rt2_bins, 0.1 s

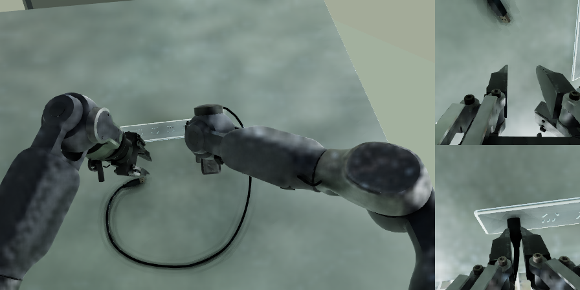R 787 20 25, 68 0 -73, 0 100 1, 13. L 632 160 92, 27 -29 -92, 91 -25 34, 30. Camera 94 71 898, 58 -8 -81, -13 -99 0

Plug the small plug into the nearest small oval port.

0 128 128 128 128 128 129 162 128 128 128 128 128 128 167
